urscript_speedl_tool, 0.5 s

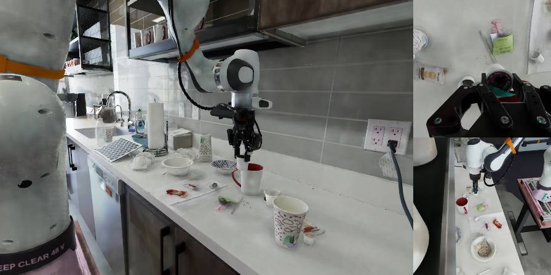R 130 217 720, 2 100 -1, -60 2 80, 45. Camera 396, 1 21 98, 100 -3 0

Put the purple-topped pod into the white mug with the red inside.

speedl(in_tool([-0.143, 0.051, 0.048, -0.01, -0.01, -0.01]), a=5)
rq_move(159)
